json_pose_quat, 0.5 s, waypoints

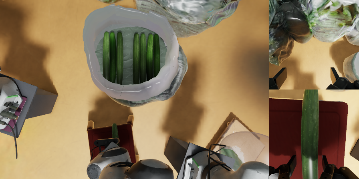R -125 -86 265, 9 -20 -97, 45 -86 22, 57. L 350 536 888, 46 2 -89, 2 -100 -2, 88. Camera 169 -14 1431, 5 -4 -100, 35 -94 6
{"right": {"position": [-0.125, -0.086, 0.265], "rotation": [0.111, 0.965, 0.236, 0.018], "gripper": 0.057}, "left": {"position": [0.350, 0.536, 0.888], "rotation": [0.011, -0.972, -0.005, -0.236], "gripper": 0.088}}

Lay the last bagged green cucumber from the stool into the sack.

{"right": {"position": [-0.124, -0.084, 0.265], "rotation": [0.107, 0.964, 0.240, 0.026], "gripper": 0.018}}
